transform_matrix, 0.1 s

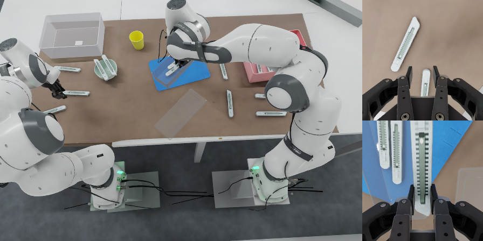R 498 22 132, 0 0 -100, -72 -70 1, 23. L 377 593 99, -1 -4 -100, -92 -38 3, 41. Camera -156 20 1026, 37 0 -93, -4 -100 -2
right matrix: 0.696 -0.718 -0.002 0.498 -0.718 -0.696 -0.005 0.022 0.002 0.005 -1.000 0.132; gripper: 0.023
left matrix: 0.384 -0.923 -0.014 0.377 -0.923 -0.384 -0.040 0.593 0.032 0.028 -0.999 0.099; gripper: 0.041

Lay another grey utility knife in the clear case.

right matrix: 0.641 -0.768 -0.011 0.497 -0.768 -0.641 -0.005 0.071 -0.003 0.011 -1.000 0.123; gripper: 0.000
left matrix: 0.350 -0.937 -0.006 0.350 -0.937 -0.350 0.001 0.636 -0.003 0.006 -1.000 0.094
